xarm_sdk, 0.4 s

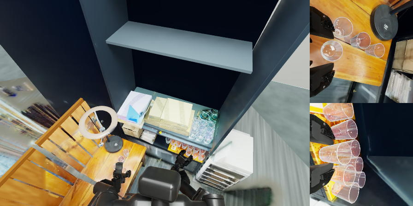R 484 -275 44, 72 -60 -34, -64 -77 0, 44. L 317 273 63, 59 0 -81, 0 -100 -1, 61. Camera -48 33 1397, 63 0 -78, 2 -100 2
right.set_servo_cartesian([484.2, -275.2, 44.0, -179.6, -69.9, -40.4])
right.set_gripper_position(456)
left.set_servo_cartesian([317.4, 272.9, 63.4, -179.6, -36.0, -0.5])
left.set_gripper_position(627)

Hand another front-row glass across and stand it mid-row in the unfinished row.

right.set_servo_cartesian([479.4, -271.5, 46.6, -179.2, -70.0, -40.9])
right.set_gripper_position(373)
left.set_servo_cartesian([311.7, 272.5, 73.1, -179.6, -36.1, -0.5])
left.set_gripper_position(629)
